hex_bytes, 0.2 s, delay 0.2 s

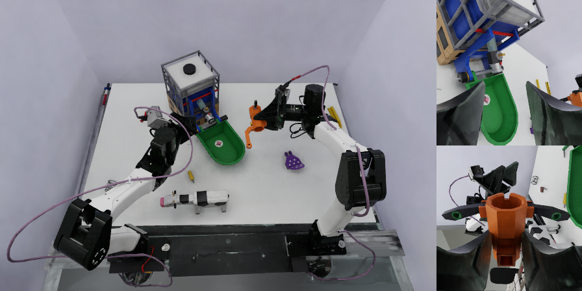R 149 718 539, -98 12 16, 13 99 7, 36. L -92 747 548, 13 14 98, 68 -73 1, 53. Camera 981, 2 86 52, 100 -2 0

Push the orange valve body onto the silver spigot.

800800800800800800FFF7058987FA73471C6D46BB
